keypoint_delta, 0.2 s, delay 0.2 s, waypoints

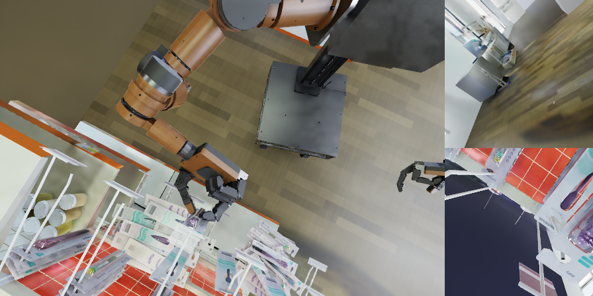R -59 566 -83, -39 -11 -91, -92 15 38, 13, tips -97 -81 141, -95 -108 136, -56 -106 134, -37 -90 44, -19 -109 35. L 895 943 -19, 9 52 -85, -99 13 -3, 85, tips -94 67 155, -128 156 153, -104 176 151, -37 91 42, -19 109 35. Base. Head -29 29. Camera 1605, 0 98 18, 100 0 0

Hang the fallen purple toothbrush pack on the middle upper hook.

R501493493499505500507503497t501500500i500500500m499499500r499499498l500500499 L499500500506500499497500499t501500500i500500500m500500500r500500500l500500500 B500500500 E502500
